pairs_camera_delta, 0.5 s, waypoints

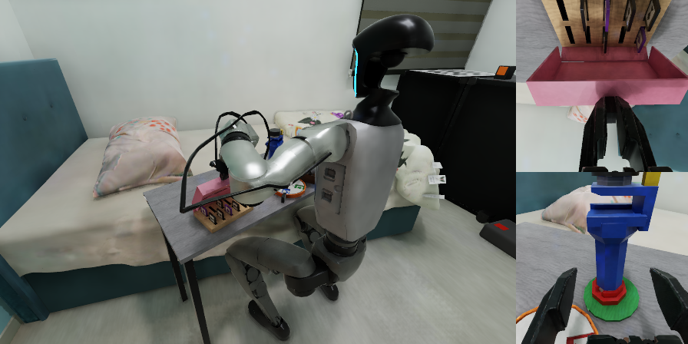R 115 -62 873, -88 -19 43, 47 -43 77, 75. L -96 14 645, -39 52 76, -75 30 -58, 10. Camera 563, 0 -87 -49

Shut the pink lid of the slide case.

R: position x=+0 y=+0 z=+0 rotation rx=+0.1 ry=+0.0 rz=+0.0 grip=+1 | L: position x=+14 y=+24 z=-2 rotation rx=-3.3 ry=+1.1 rz=-3.3 grip=-4
